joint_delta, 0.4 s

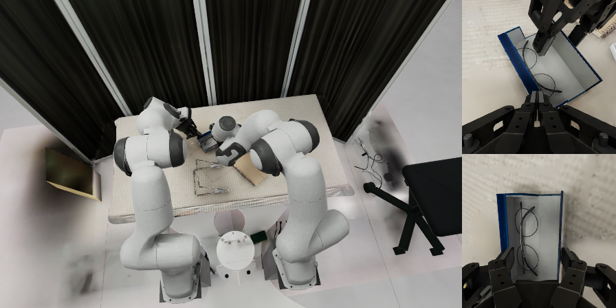R joints 19 34 5 -120 -24 177 65, 594 49 60, 36 18 -91, -82 -40 -41, 60. L joints -4 39 5 -101 -50 124 82, 632 141 62, -5 -59 -80, -100 5 3, 2. Camera -160 20 1255, 48 -3 -88, -10 -100 -2

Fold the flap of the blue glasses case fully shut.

R484511522537510469485499 L498497499490498511503499
